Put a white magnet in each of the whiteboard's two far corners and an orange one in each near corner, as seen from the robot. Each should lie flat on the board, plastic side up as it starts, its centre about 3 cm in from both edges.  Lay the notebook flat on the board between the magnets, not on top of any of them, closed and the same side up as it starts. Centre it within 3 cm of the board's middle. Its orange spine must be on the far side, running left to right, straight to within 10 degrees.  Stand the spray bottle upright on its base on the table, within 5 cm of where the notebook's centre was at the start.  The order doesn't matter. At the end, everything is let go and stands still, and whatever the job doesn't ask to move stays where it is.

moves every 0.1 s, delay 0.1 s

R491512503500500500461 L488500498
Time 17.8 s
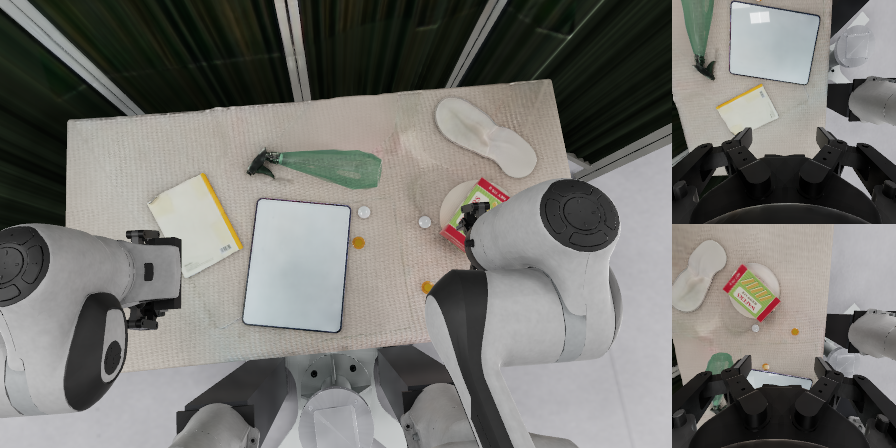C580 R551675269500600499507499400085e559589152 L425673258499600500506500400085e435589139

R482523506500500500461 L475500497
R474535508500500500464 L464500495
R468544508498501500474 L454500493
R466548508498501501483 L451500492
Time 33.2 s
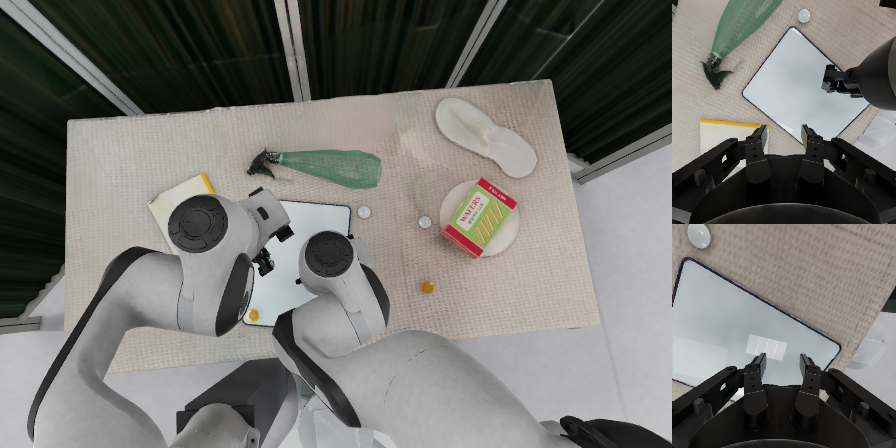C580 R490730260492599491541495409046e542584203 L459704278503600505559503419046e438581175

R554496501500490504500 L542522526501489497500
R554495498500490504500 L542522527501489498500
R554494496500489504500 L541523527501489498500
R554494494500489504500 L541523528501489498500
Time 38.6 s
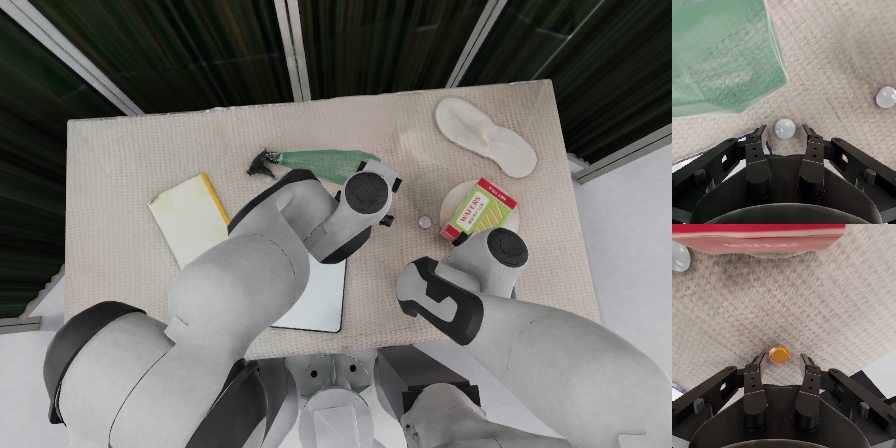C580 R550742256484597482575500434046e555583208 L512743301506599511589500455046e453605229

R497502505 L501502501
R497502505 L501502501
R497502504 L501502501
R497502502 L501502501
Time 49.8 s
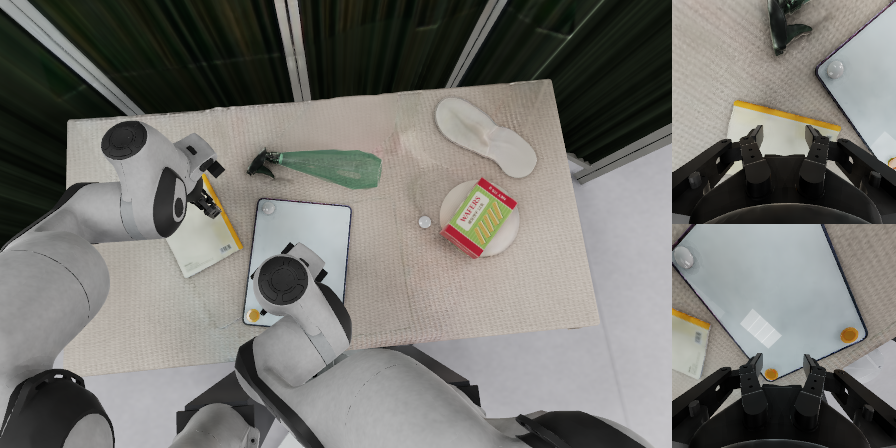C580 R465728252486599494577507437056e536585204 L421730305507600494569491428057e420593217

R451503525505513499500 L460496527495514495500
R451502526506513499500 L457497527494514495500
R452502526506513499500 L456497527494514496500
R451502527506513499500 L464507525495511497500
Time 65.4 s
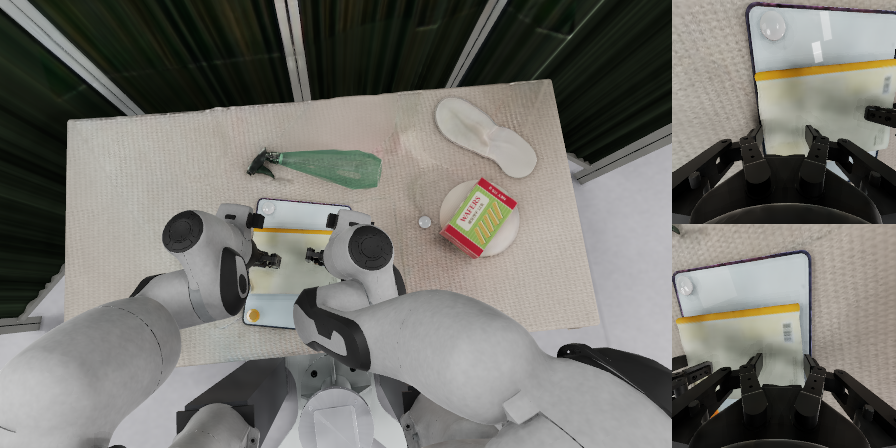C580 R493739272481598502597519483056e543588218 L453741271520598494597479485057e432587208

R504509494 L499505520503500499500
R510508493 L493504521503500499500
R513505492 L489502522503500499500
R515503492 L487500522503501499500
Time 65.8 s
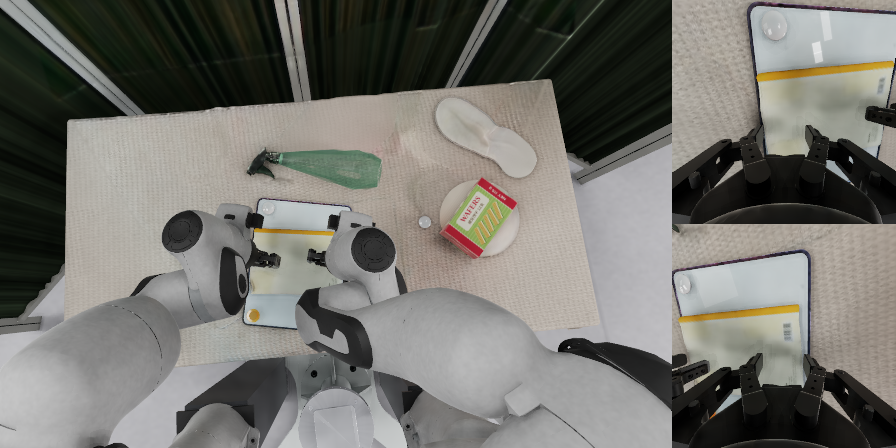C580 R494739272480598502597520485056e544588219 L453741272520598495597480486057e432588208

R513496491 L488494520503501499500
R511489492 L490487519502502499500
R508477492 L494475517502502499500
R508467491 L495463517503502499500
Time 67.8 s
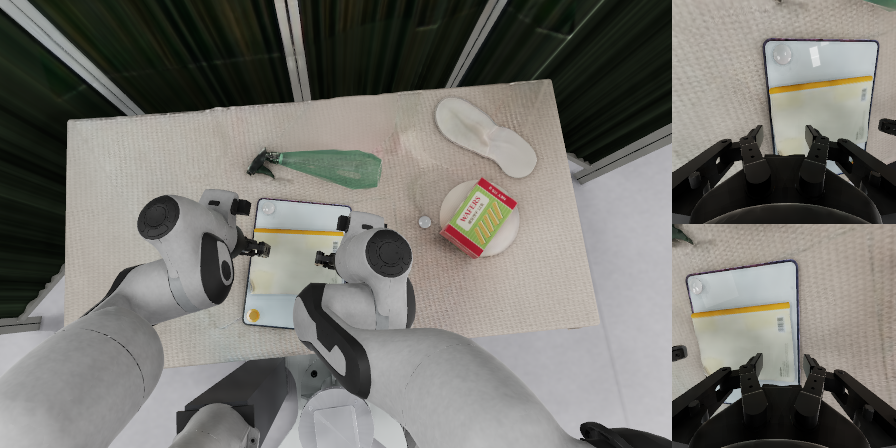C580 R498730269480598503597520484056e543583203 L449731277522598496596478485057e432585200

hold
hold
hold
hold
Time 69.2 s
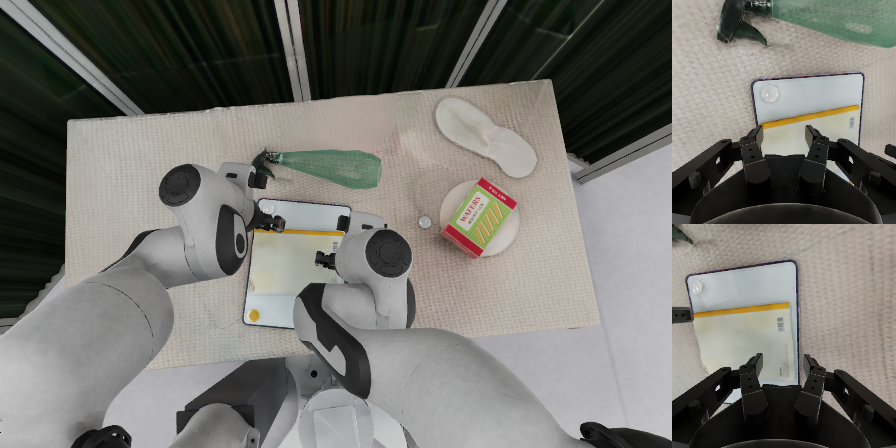C580 R498730269480598503597520484056e543583203 L457732291523597498596477483057e431589211

L502519509498499502500
L501518507499498502500
L501515506499498503500
L502512506499499503500
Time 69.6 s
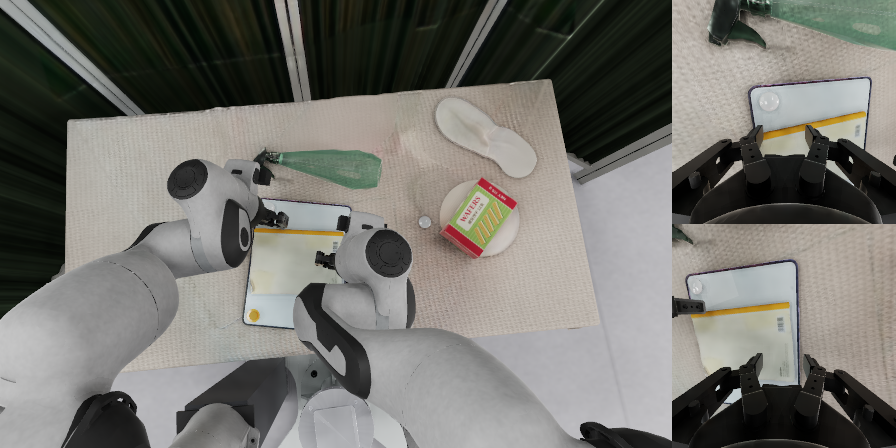C580 R498730269480598503597520484056e543583203 L458737294523597497596477483057e430592217

L502509506
L501508505
L500509504
L499508503
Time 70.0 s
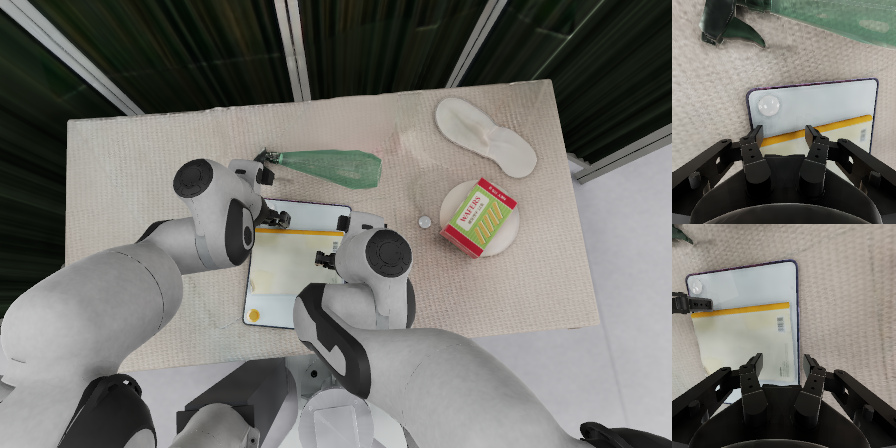C580 R498730269480598503597520484056e543583203 L458740294523597497596477483057e430594220

L499506502
L500503502
L500501503
L500499503
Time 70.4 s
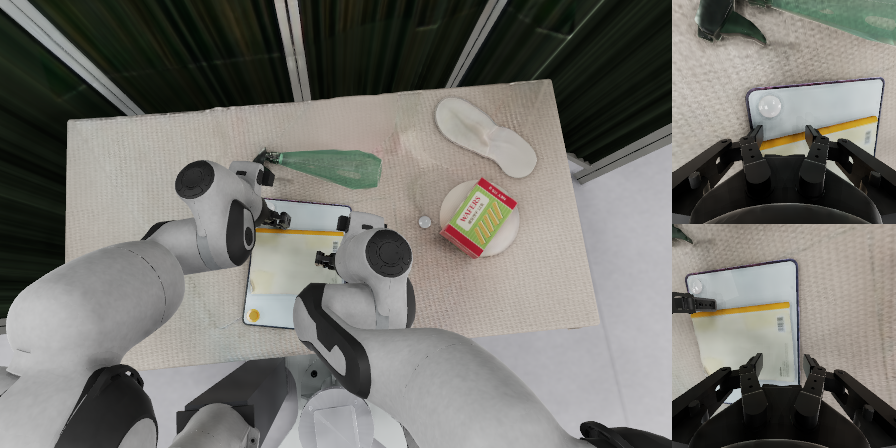C580 R498730269480598502597520484056e543583203 L458742294523597496596477483057e429595222

L499499503
L500499502
hold
hold
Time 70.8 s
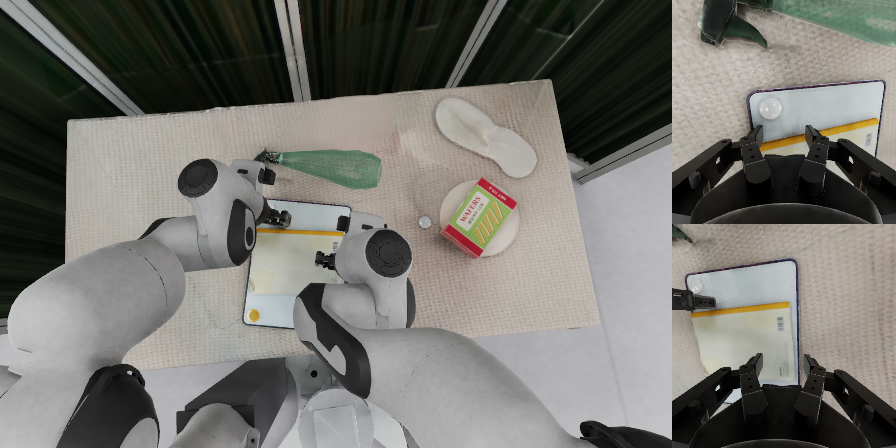C580 R498730269480598502597520484056e543583203 L458742295521598497596479484057e430595222

hold
hold
hold
L499501496
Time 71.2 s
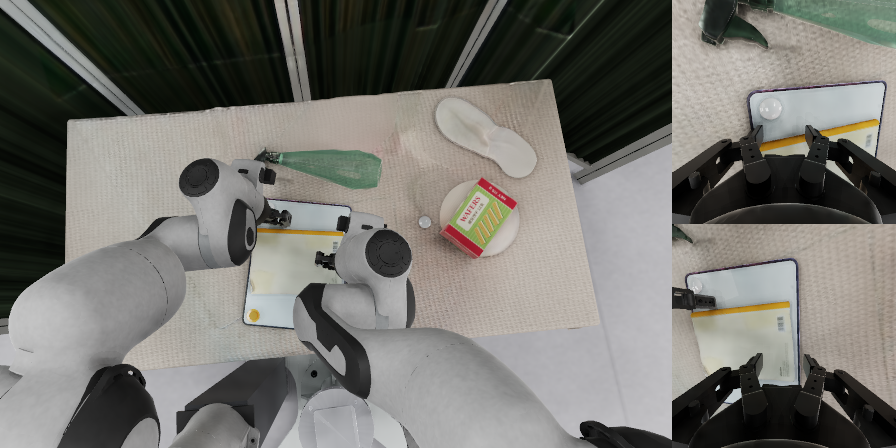C580 R498730269480598502597520484056e543583203 L458742295521598497597479484057e430595222

L500502494
L499502491
L499501488
L499500488
L499499487
L499499484
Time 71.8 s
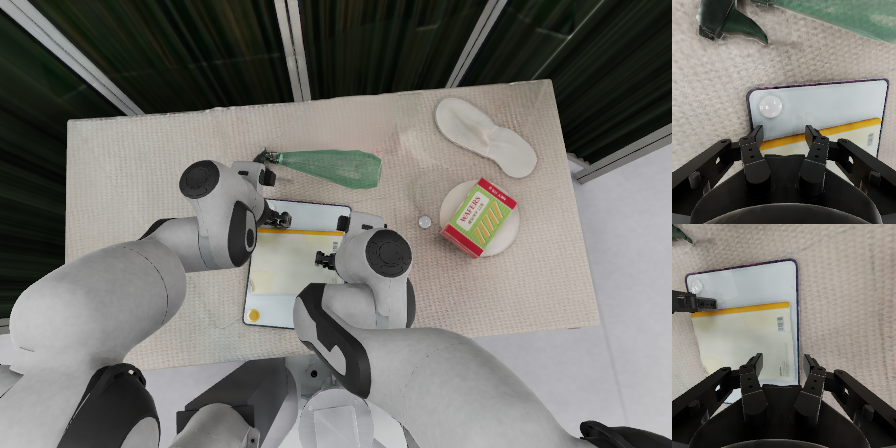C580 R498730269480598502597520484056e543583203 L458743294521598496597479484057e430595222

L499499483
L499499483
L500499484
L500498485
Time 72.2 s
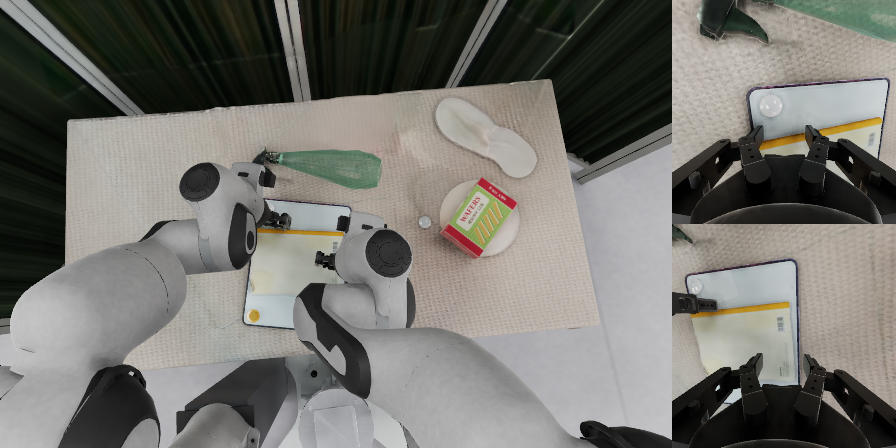C580 R498730269480598502597520484056e543583203 L458743294520598497597480484057e430595222

L500498485
L500499486
L500499490
L500499495
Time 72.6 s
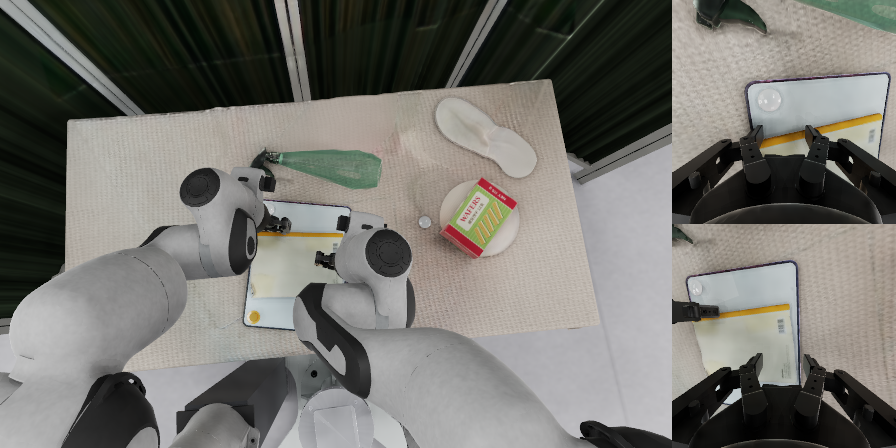C580 R498730269480598502597520484056e543583203 L458743291520598497597480485057e430594220

hold
L500499502
L500499503
L500499503
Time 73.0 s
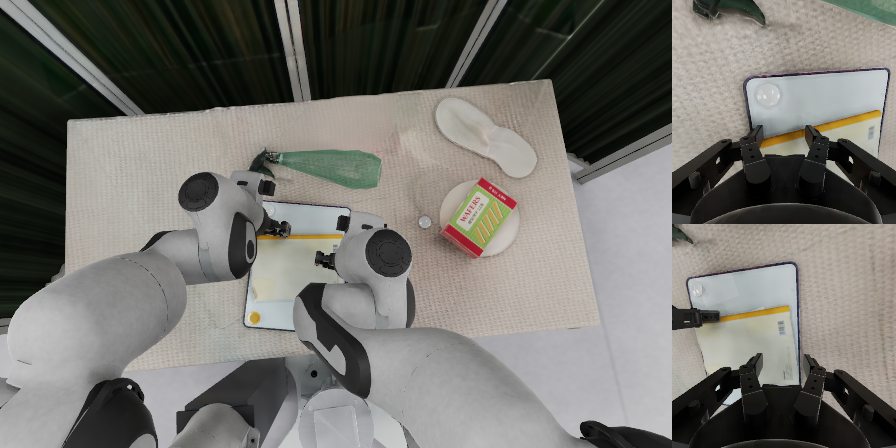C580 R498730269480598502597520484056e543583203 L458743289521598496597479484057e430594219

L500499503
L500499503
L500499503
L500499503
L500499503
L500499503
R508500504499497499490 L500485508501501499500
R515500508499493498490 L501471513502503499500
R516500508498493498493 L501469512501503499500
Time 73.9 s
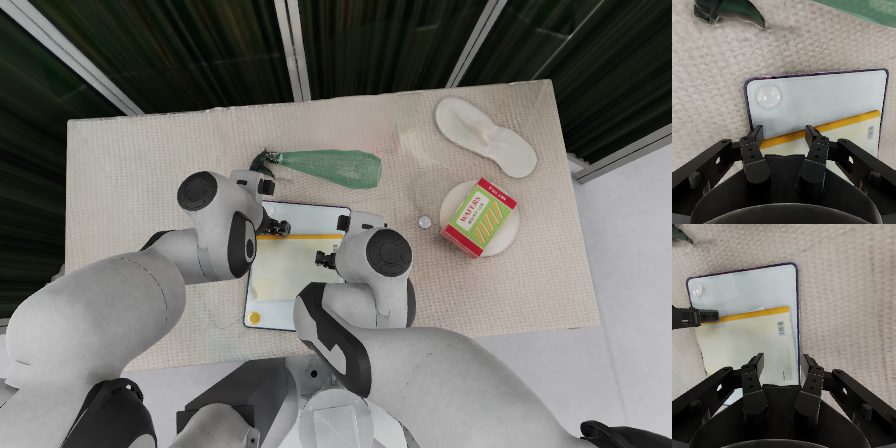C580 R499730270480598502597520485049e543583203 L458741290521598497596479483057e430593219

R521500510497491497500 L503467515504509497528
R525500511496489496500 L504469517506515495528
R529500513495487495500 L505477519507520493525
R532500514495487495500 L504483521508522493517
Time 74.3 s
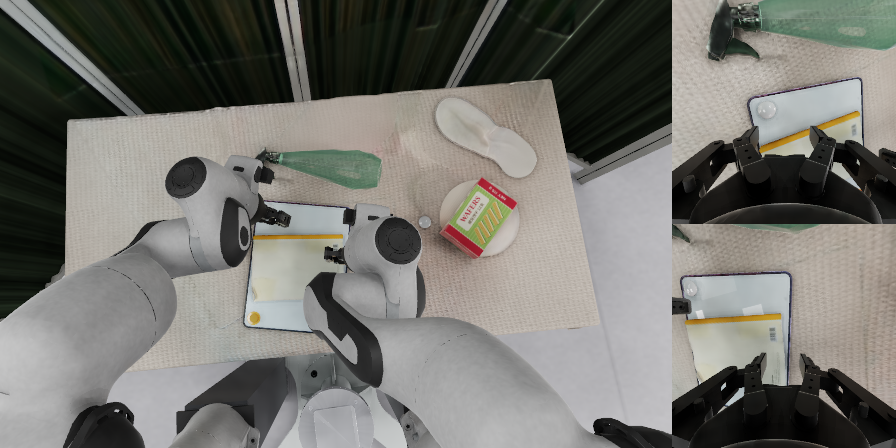C580 R504730273482598500598518494046e545583204 L458732296524597500593477472072e430591215

R532500514495486495500 L504489522508523492509
R532500513495486495500 L505492522508523492500
R532500513495486494500 L507495523508523492500
R532500513494486494500 L508498524508524492500
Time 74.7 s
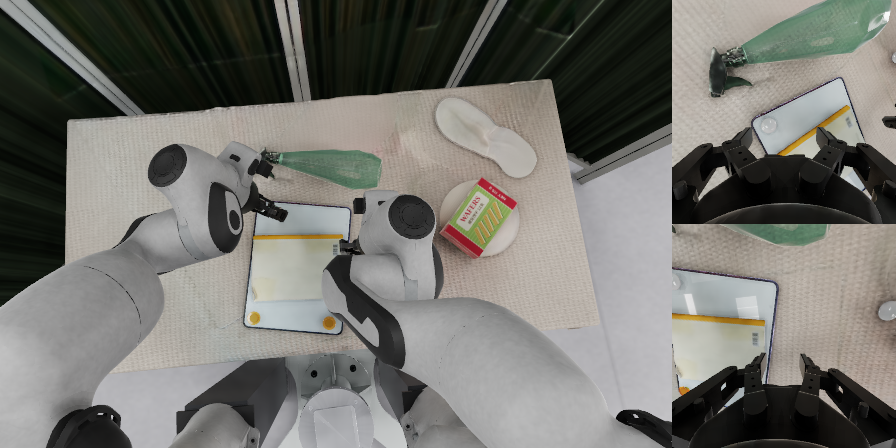C580 R512730278487599495599514506046e548584207 L458727302531595503582475449085e427591214

R532500513494486494500 L509500525508524491500
R532500514494486494500 L509500526508524491500
R532500514495486495500 L509500526508524490500
R533500514495486494500 L509500526508524490500
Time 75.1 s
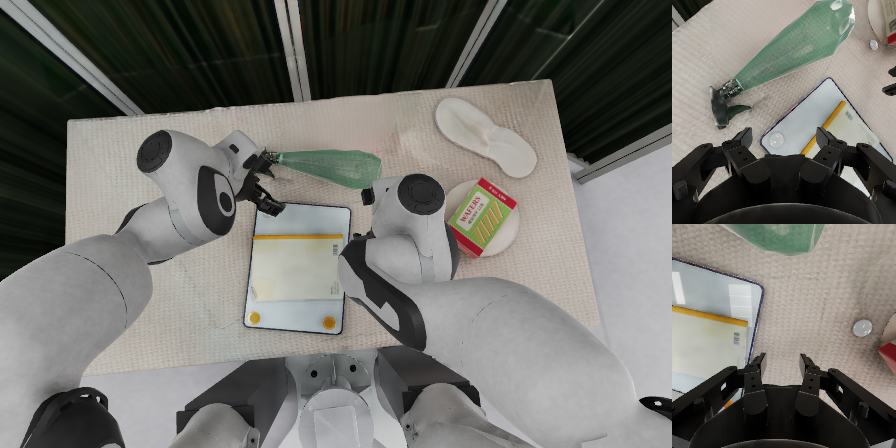C580 R521730282492599490598510519046e550584210 L459725308538592503565476428085e424593217

R533499514495486494500 L509500527508524490500
R534499514495486494500 L509500527508524490500
R534499514495486494500 L509500527508524490500
R534499514495486494500 L509500527508524491500
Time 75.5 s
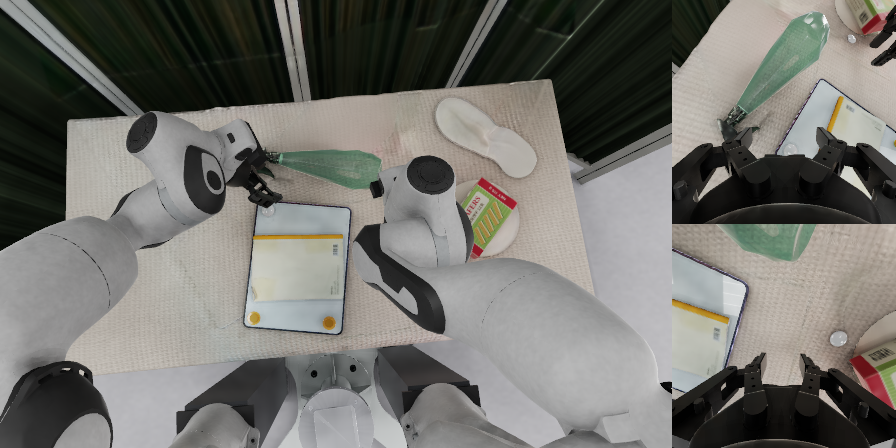C580 R529730286498599487595506532046e553585214 L461723315546589501543479412085e419596221

R535499514495486493500 L509500527508524491500
R535499515495486493500 L508501527508524491500
R535500515495486493500 L507502526508525492500
R535500515495486493500 L506503526508525492500
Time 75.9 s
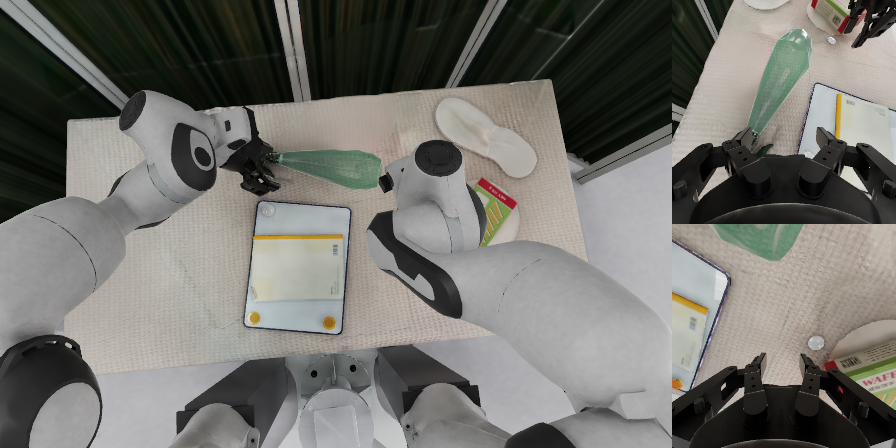C580 R538730291505599484589503546046e556587218 L463721322555584498516487402085e414601227

R531506513495488494500 L507506526508525492500
R526511511496491495500 L509508525508524493500
R519511508497494496500 L508510519505518495500
R515510506497495496500 L510514514503513497500
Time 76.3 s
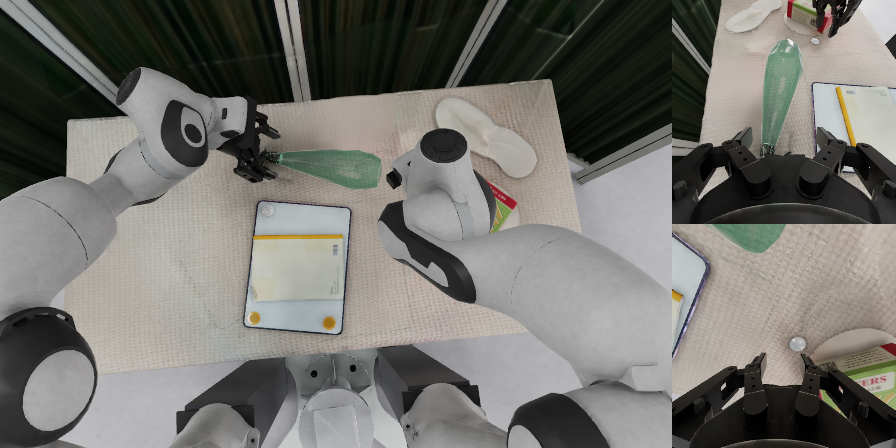C580 R544732294509598482585502553046e559589222 L464720328559580493495495400085e411607231

R513508505498496496500 L510517509502509498500
R512506505498497496500 L510518505501507499500
R512504505499497496500 L510518504500506500500
R511503505499498496500 L510517503500506500500
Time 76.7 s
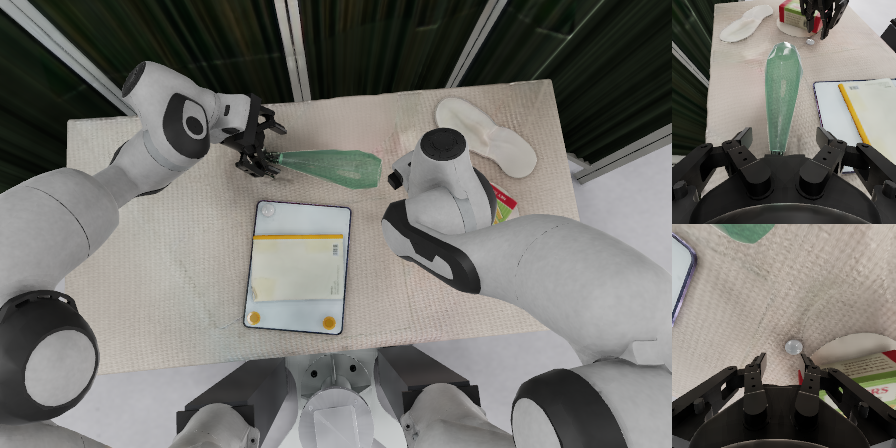C580 R546736294510597480583503556046e561591225 L466722330562578491486499401085e409611235

R511503504499498496500 L510516504500505501500
R510503504500498496500 L509516503500505501500
R510502504500498496500 L508515503500505501500
R509500504500498496500 L506513503500504502500
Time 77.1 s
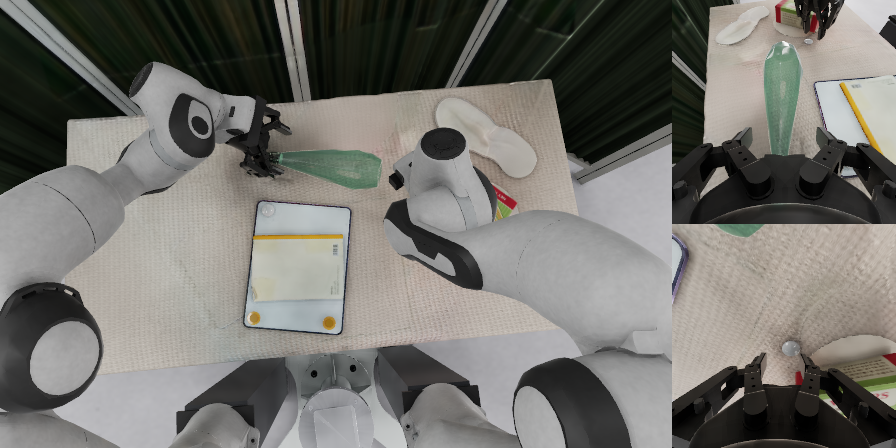C580 R547737294511597479582503557046e561592227 L469724331563577489483501402085e408614237

R507499505500499497500 L504511502499503502500
R507498505500499497500 L503510502499502502500
R507497504500499497500 L502509501499502502500
R507497503500499497500 L502509501499502502500
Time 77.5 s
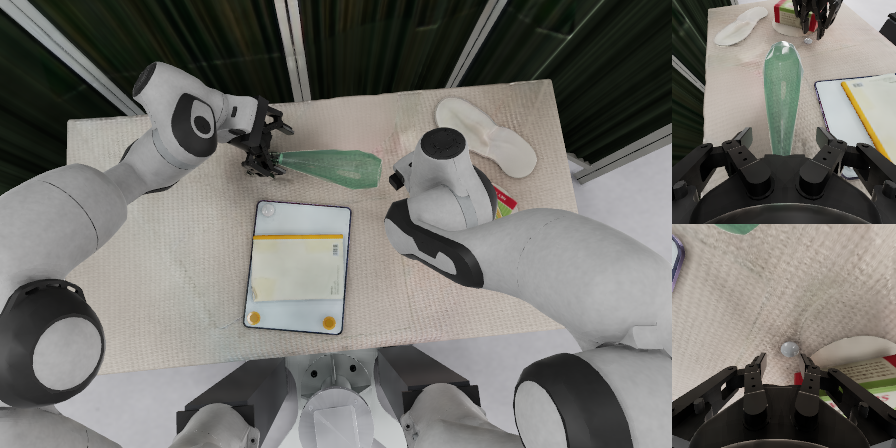C580 R547738295511597479582503558046e562592228 L469725331563577489482501402085e408615238

R506497502500500497500 L502509501499502502500
R505498501 L503508501
R503499500 L502506501
R502499499 L501503501
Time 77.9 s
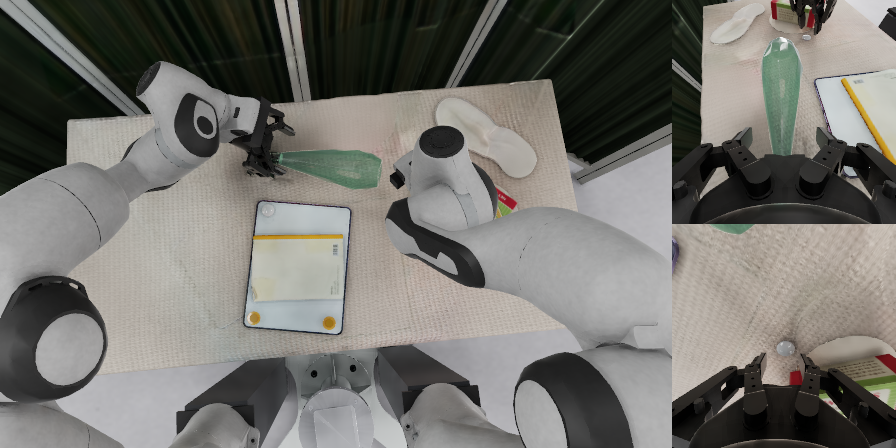C580 R549737296514597480581501559046e562592228 L470727331562578488479501402085e408616239

hold
hold
L499498499
L500498499
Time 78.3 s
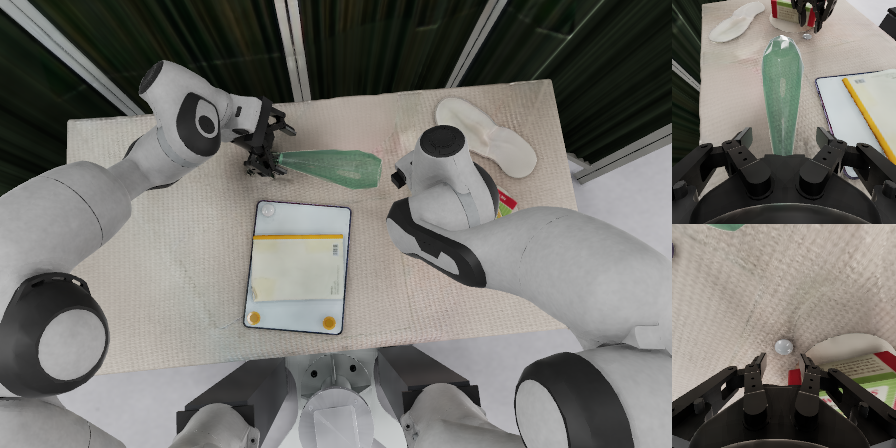C580 R549737296514597479582500558046e562592228 L470727332562578488480500402085e408617239

L500499498
L500499498
L500499498
L499499498
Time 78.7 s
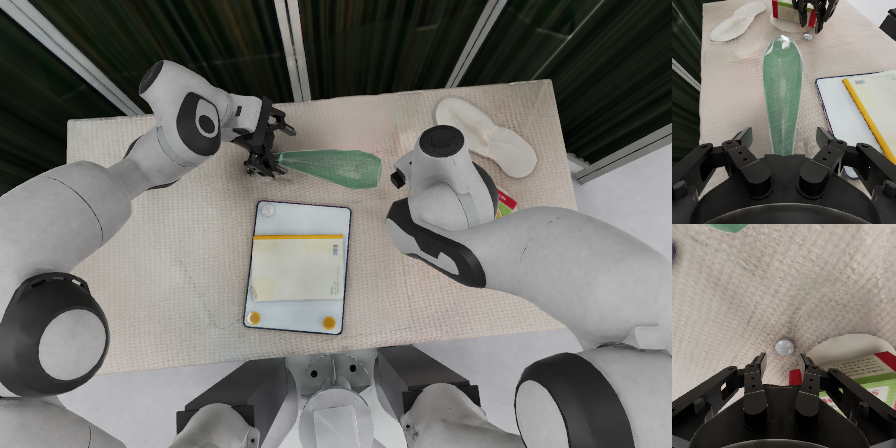C580 R549737296514597480582500558046e562592228 L470727332562578488480500402085e409617240

L499499498
L499499498
R501506500 L505506498
R502512500 L512514498
R502516500 L519523498
R502518500 L523532499500498501500
R501517503 L524537500
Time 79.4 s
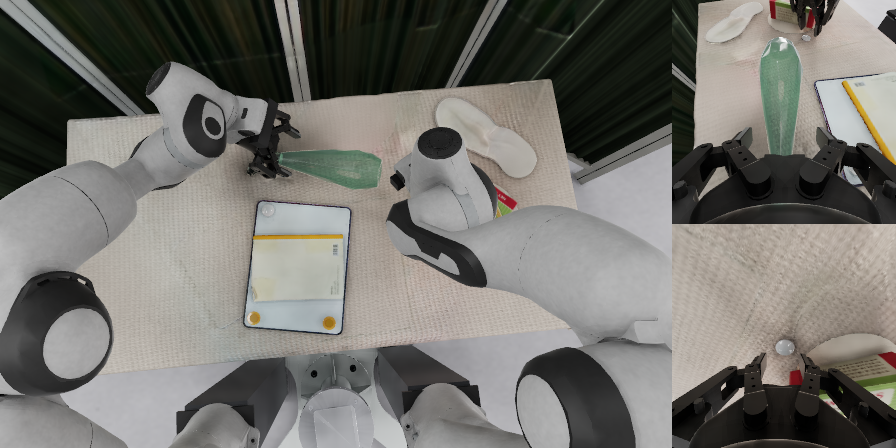C580 R549739295515597479581500558046e563593229 L473729331561578486479499402085e410618240

R501514504 L523539500
R500510506 L516532502
R500506506 L510524503
R499504507 L503516505502498500460
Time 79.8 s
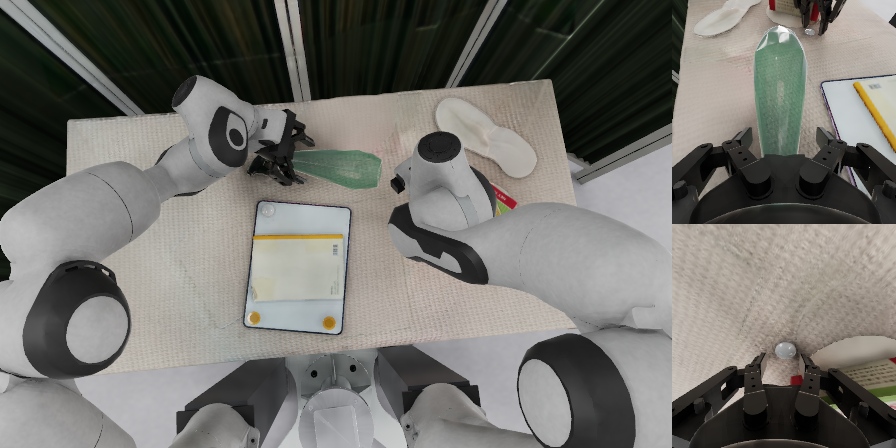C580 R550742294515596478582501558046e564594231 L481738329561578486479498402085e412622244

R499503506 L499510507502498500460
R499503506 L497507507502499501460
R499503506 L498507507502499501460
R499503504 L498507507502499501460
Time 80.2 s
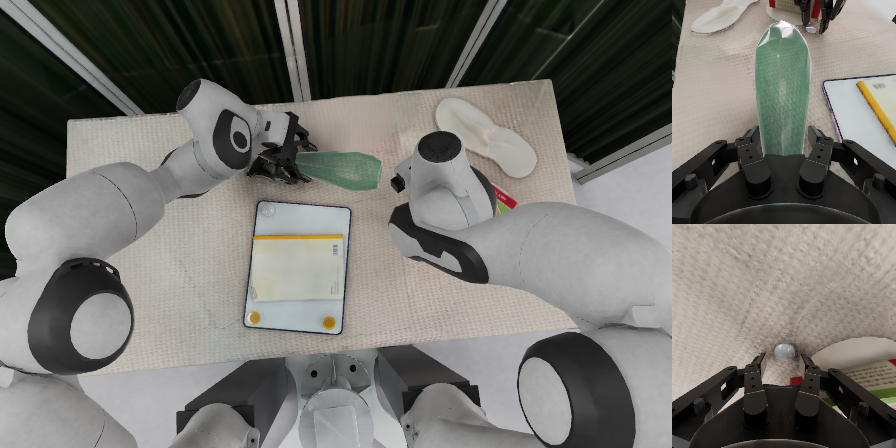C580 R550743295514597479582501558046e564595232 L481739329561578486480498402060e412623244

R499502503 L498507506502499500460
R499501502 L498507505502499500460
L498507505502499500460
L499507505
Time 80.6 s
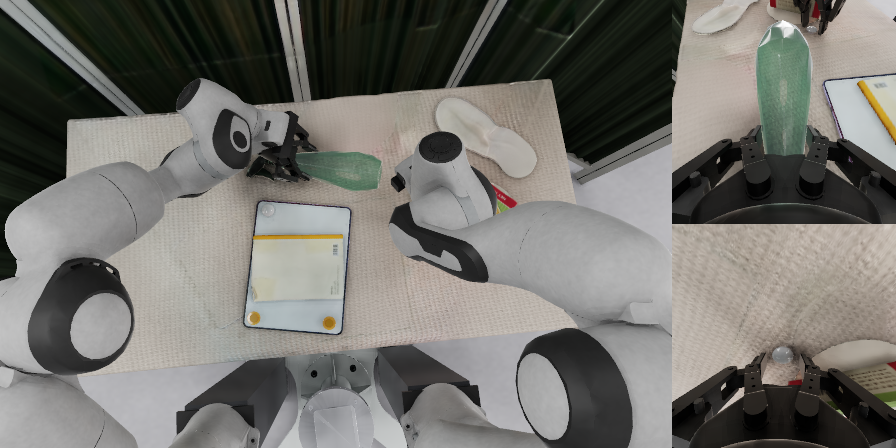C580 R550743296514597479582500558046e564595232 L481739329561578486480499402056e412623244

L499507504
L499507503
L499507503
L499497503
L499489503
L499483503
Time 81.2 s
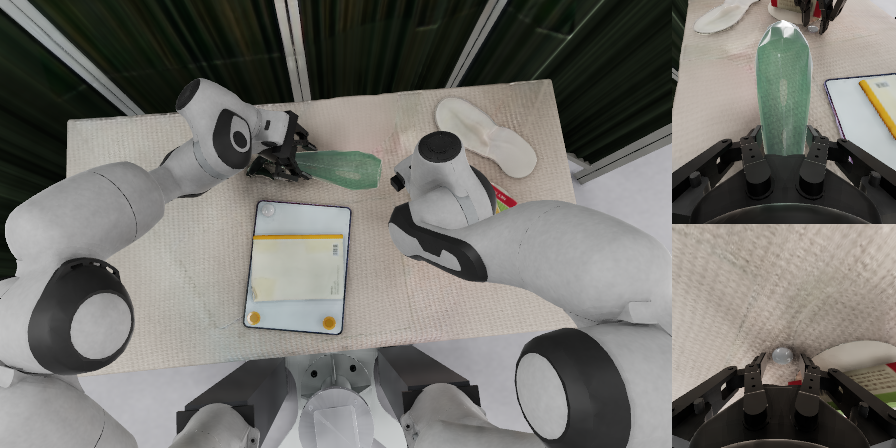C580 R550743296514597480582500558046e564595232 L481739330561578488481499402056e412623244

L500479501
L500475499
L501474496
L502474494
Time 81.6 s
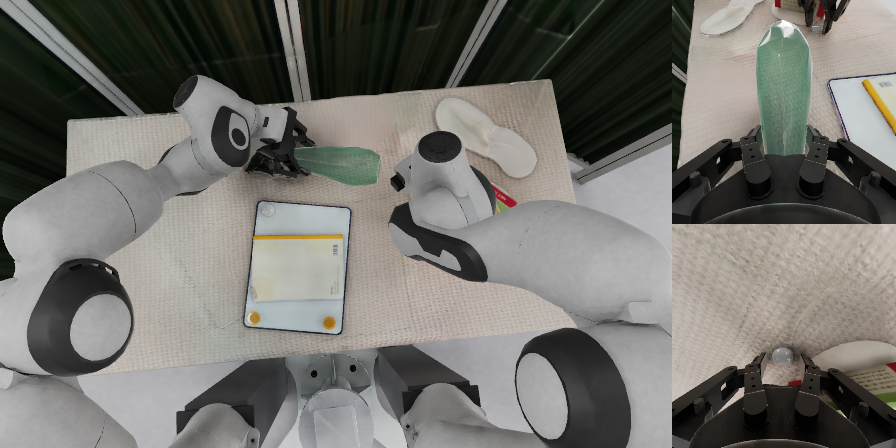C580 R550743296514597480582500558046e564595232 L480737332561579489481501402056e413622244

L502474492
L503475491
L502475489497501499490
L502476488497501499490
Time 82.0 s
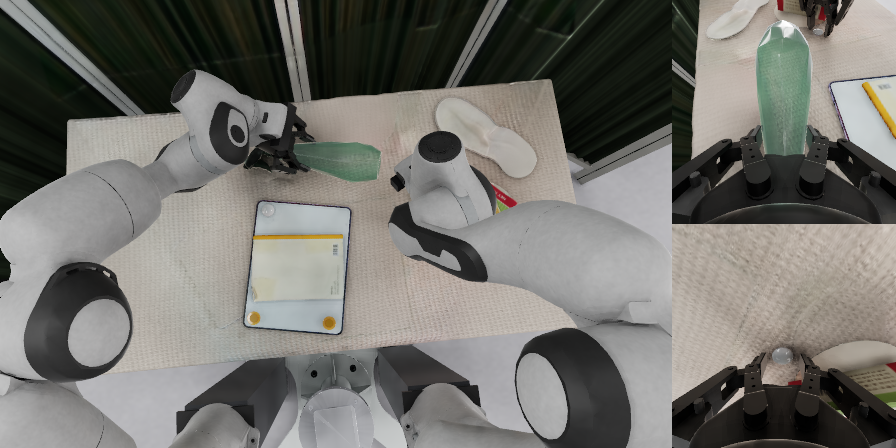C580 R550743296514597480582500558046e564595232 L480734333560579490481502402056e413620243

L502479488497501499490
L502482488497501498490
L503484487497501498490
L503485487497501498490
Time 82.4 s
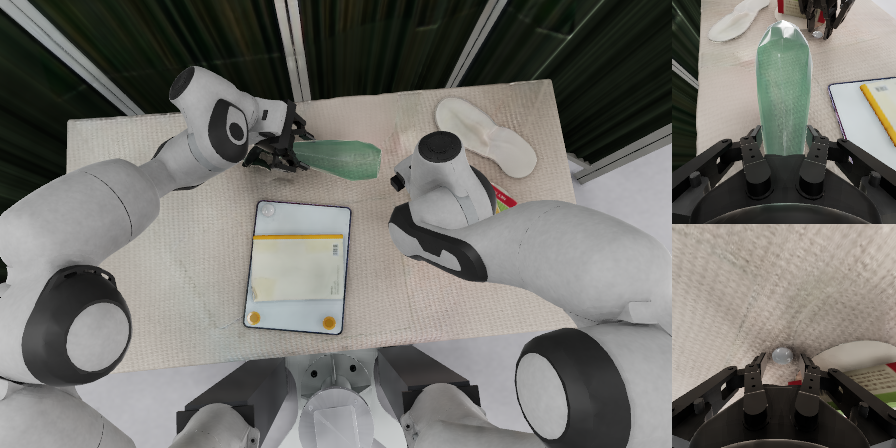C580 R550743296514597480582500558046e564595232 L480732334560580490481502402056e413619242

L503485487497500498490
L502487489497500498490
L501490492
L500494495
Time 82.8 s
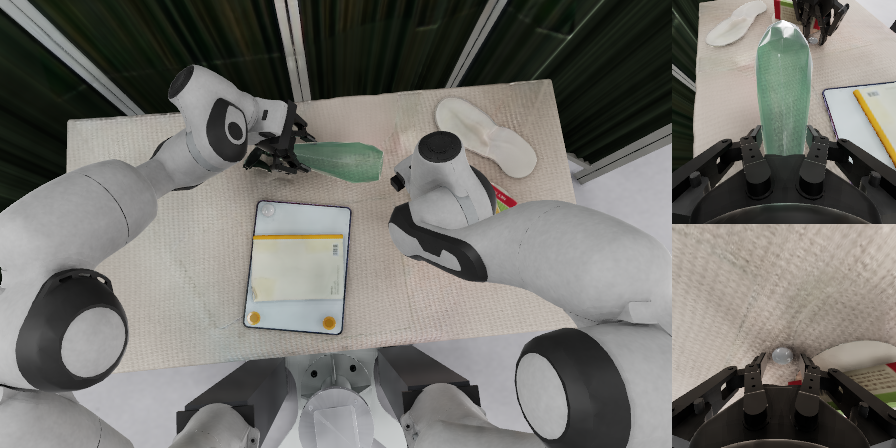C580 R550743296514597480582500558046e564595232 L481729331561579488481500402056e413618241

L500498498
hold
L501502501
L501502502
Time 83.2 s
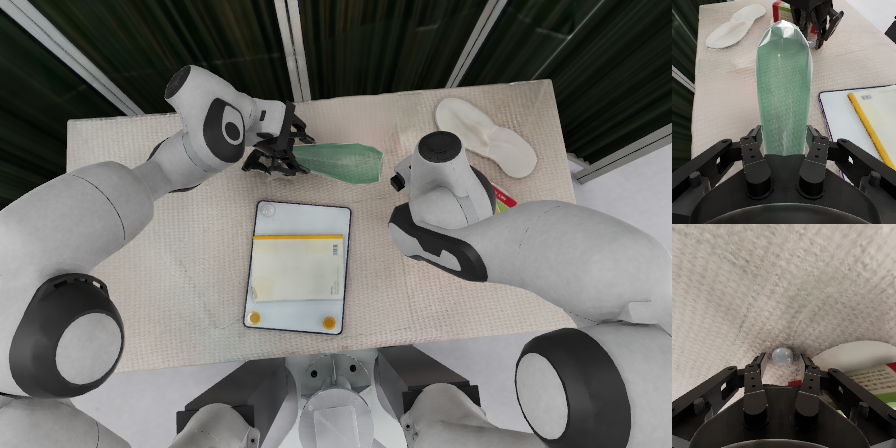C580 R550743296514597480582500558046e564595232 L481728330561578488481499402056e413616240

L501501502
L501501503
L501501503
L500501503
L501501503
L501501503
R500500499500500500460 L490493497504502507490
R500500499500500500460 L479484491507503514490
R500500499500500500460 L478484491507503514490
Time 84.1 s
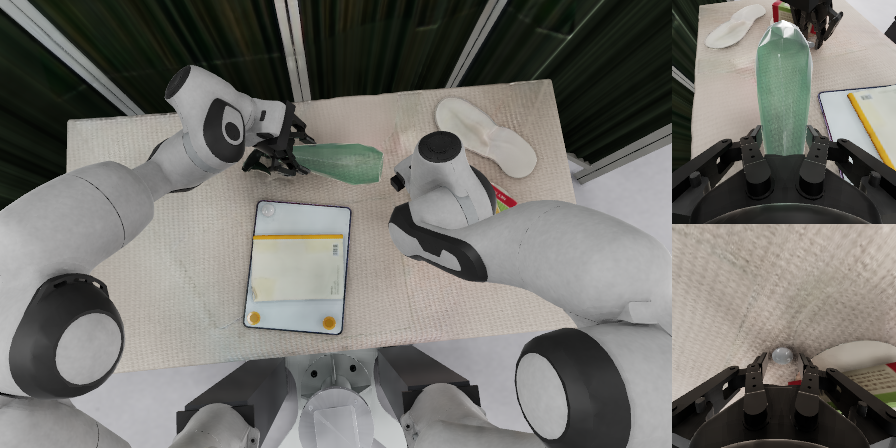C580 R550743296514597480582500558038e564595232 L480727330560579488481500402056e413615240

R499493499500500500467 L470479485509504520490
R500486498500500500473 L463477480510504524490
R500485498500500500473 L468483482508503521490
R498480498500501500473 L465479480509503523490
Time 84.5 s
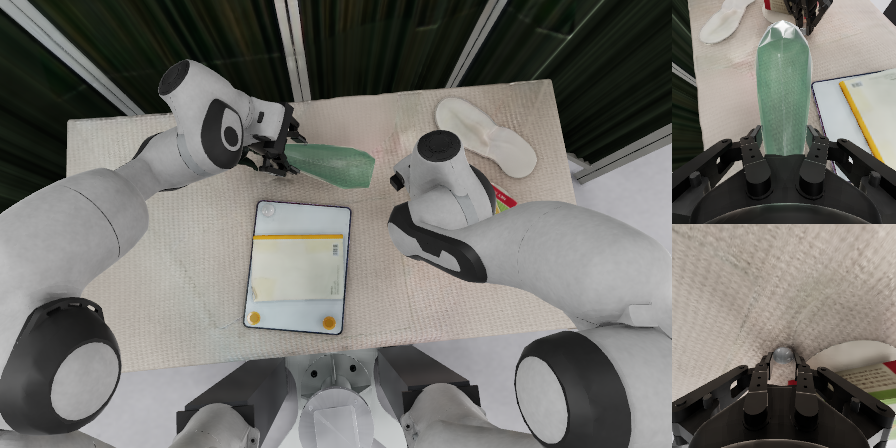C580 R550742296515597480581500558027e563594231 L475721328549586491476504403056e416607234

R496477497 L462477479510503525490
R496480496 L467483482509502521490
R489480496499502501490 L465479480510502522490
R482480495499504502490 L461477479511503524490
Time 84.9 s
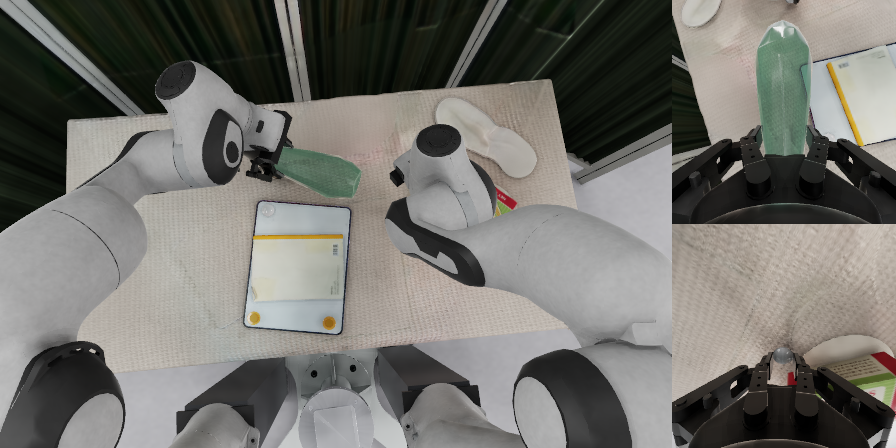C580 R548736297515597480583498556027e561592228 L466715323532595497471506405056e422597224

R484485495499503502490 L467483483509502520490
R479485496499505501490 L465480481510502522490
R476486497499507501490 L463479480511503524490
R468489498499509501490 L458478478513504526490
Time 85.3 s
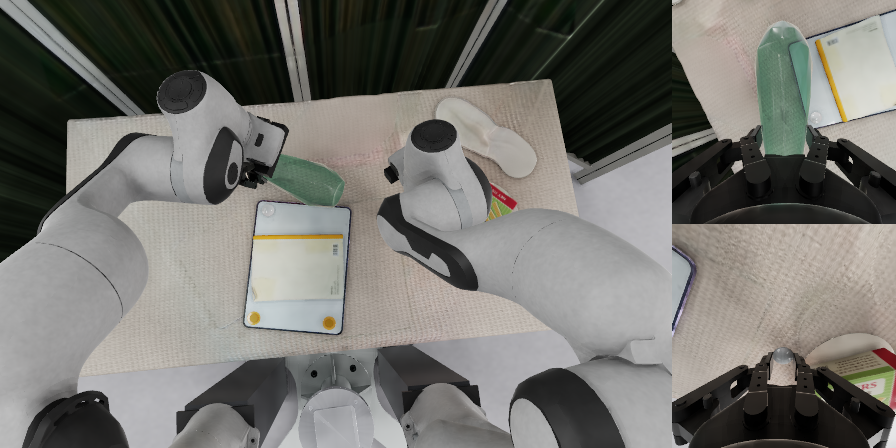C580 R543732296513597479585499553027e559591226 L458710319513599503466507406056e427591214

R463491500499510501490 L457476476514504527490
R459494501499511500490 L456475475514504528490
R458496502499511500490 L456475475514504527490
R458498502499512501490 L457477475514505527490
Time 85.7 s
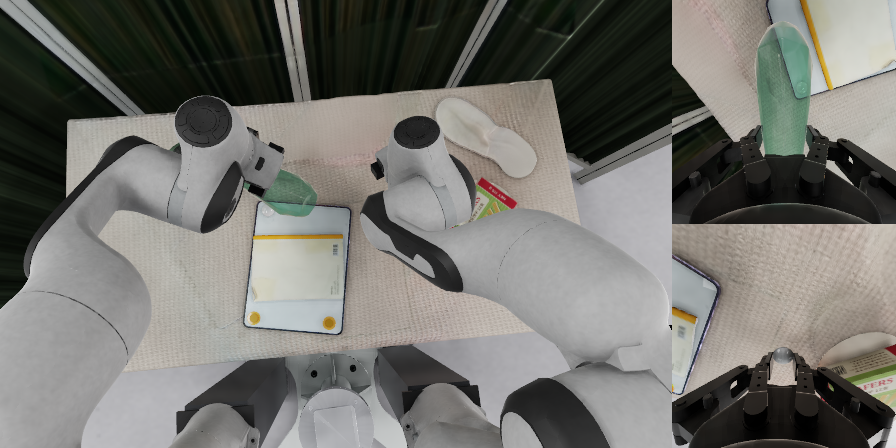C580 R535730296512597479589499545027e557590225 L447705314490599512460507409056e431586205

R458500503499512501490 L458478475515505526490
R458502503498512502490 L459481475515505526490
R457503503498512502490 L460482475515506525490
R456504503497512502490 L461483475514506524490
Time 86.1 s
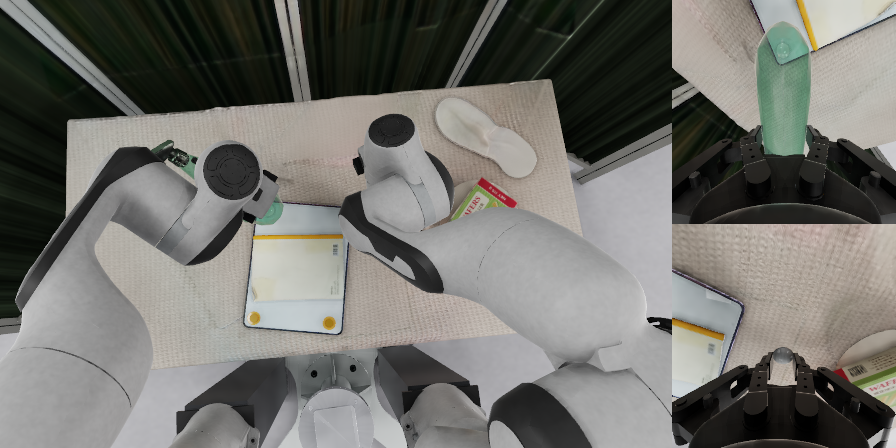C580 R524729296510597479594497535027e555591226 L435700308465590524453505412056e434583195

R456504504497512502490 L460483475514506524490
R456506504497512502490 L459483475514506524490
R456507504498512502490 L459484475514506524490
R457509504498512502490 L460487474514506525490
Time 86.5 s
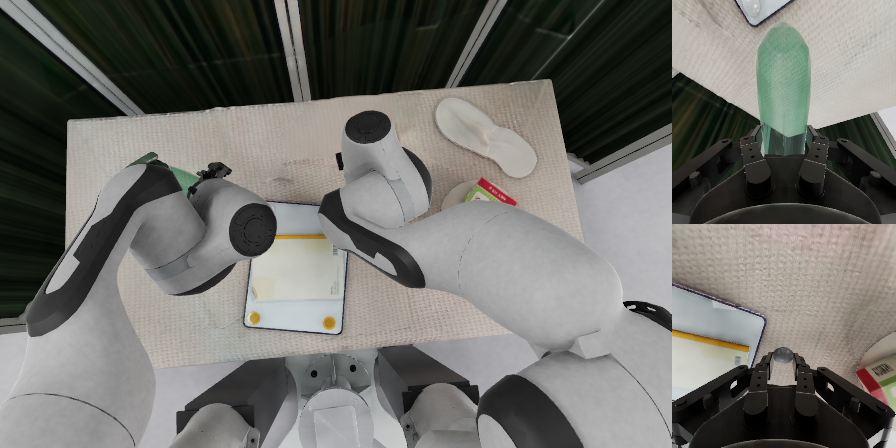C580 R513729297508597478597498524027e552592229 L424697302446576537446503416056e437582187

R457510503497512502490 L460490474513506526490
R465514503497509502490 L469504479511504520490
R474517503497507502490 L479514485509503514490
R481518503498505502490 L487519491507502510490
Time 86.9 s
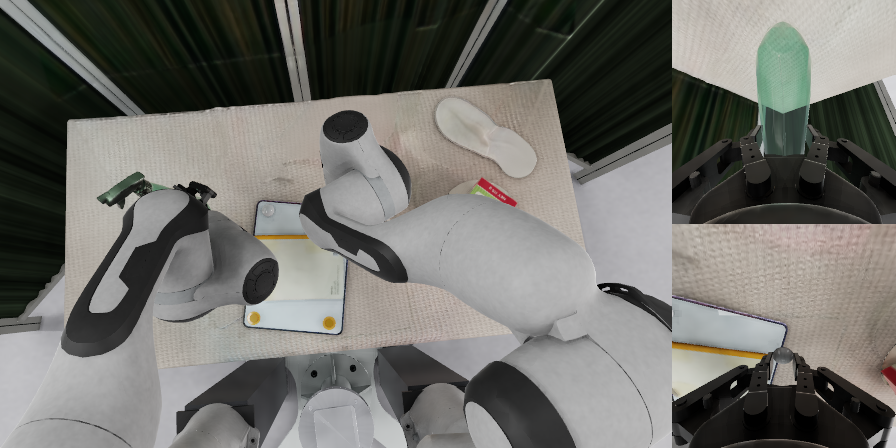C580 R503731297506597477599498515027e550595232 L413697296433558547442498419056e439581183

R487517504498504502490 L491520496505502507490
R488519505499503502490 L495517500503502504490
R489519506 L497514502502501502490
R489519506 L498510503
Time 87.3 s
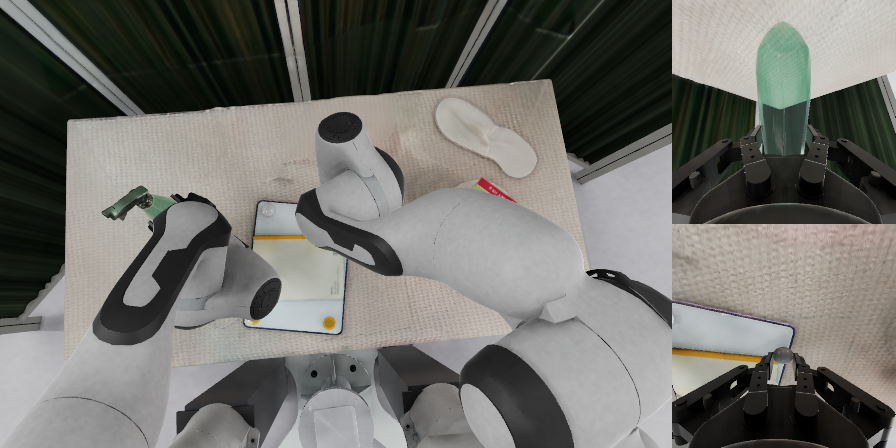C580 R501734296504597475599499511027e550597236 L411702293430552549441497419056e438582186

R490518506 L499507504
R491517507 L499505505502502501490
R492516507 L499505505502502501490
R494516507 L499505505503501501490
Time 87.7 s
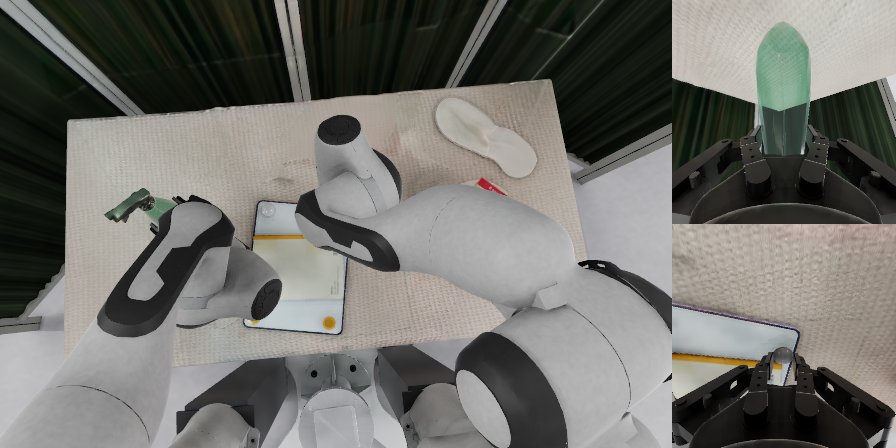C580 R500737296503597474599500510027e550599238 L411704293430552549441497419056e437582188

R495516507 L499505505
R495513507 L499504505
R495511507 L499503506
R495509507 L499502506
